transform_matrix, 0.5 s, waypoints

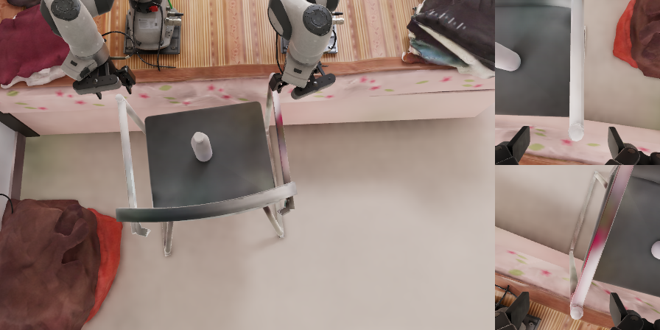R -404 -197 265, 2 7 -100, -41 91 6, 89. L -419 338 233, -19 -6 -98, -16 99 -3, 89. Camera -980 -72 1459, 26 1 -96, 0 -100 -1
right matrix: -0.910 -0.413 0.022 -0.404 -0.411 0.909 0.073 -0.197 -0.051 0.058 -0.997 0.265; gripper: 0.089
left matrix: -0.968 -0.160 -0.195 -0.419 -0.152 0.987 -0.058 0.338 0.201 -0.026 -0.979 0.233; gripper: 0.089

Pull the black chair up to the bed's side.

right matrix: -0.911 -0.413 0.019 -0.404 -0.410 0.909 0.078 -0.197 -0.049 0.063 -0.997 0.265
left matrix: -0.958 -0.190 -0.216 -0.418 -0.178 0.981 -0.074 0.341 0.226 -0.032 -0.973 0.268
